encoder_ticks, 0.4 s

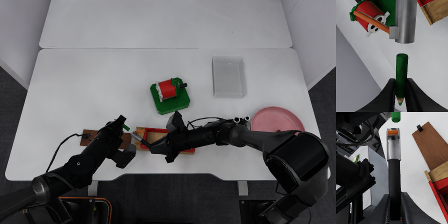R joints 35 106 -43 -81 -53 77, 197 42 141, -11 90 -42, 77 -20 -61, 11. L joints -47 67 -25 79 28 17, 260 152 189, 77 -21 -60, -39 58 -72, 10. Camera -4 -4 876, 41 0 -91, 0 -100 0
2451,3256,1560,1124,1441,2919,11,1510,2812,1759,2945,2363,2241,10

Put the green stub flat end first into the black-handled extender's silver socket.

2455,3260,1556,1119,1446,2920,0,1510,2812,1759,2945,2363,2243,3
